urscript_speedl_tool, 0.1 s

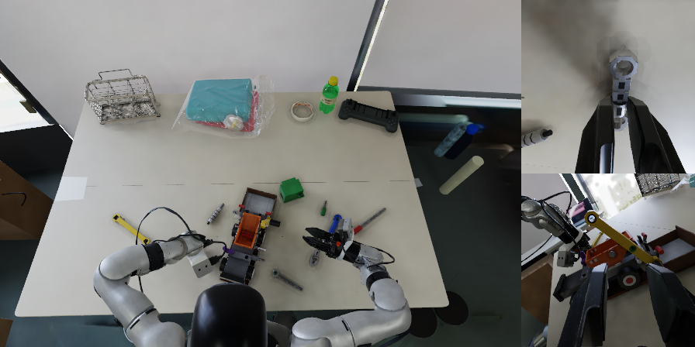R 134 867 285, -92 0 40, 35 45 82, 29. L -195 981 280, -14 97 21, -88 -2 -48, 11. Camera 995, 1 88 48, 100 -1 0

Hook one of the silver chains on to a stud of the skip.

speedl(in_tool([0.000, 0.000, 0.000, 0.00, 0.00, 0.00]), a=5) # right
rq_move(162) # right
speedl(in_tool([-0.004, 0.002, 0.003, 0.01, -0.02, 0.02]), a=5) # left
rq_move(255) # left
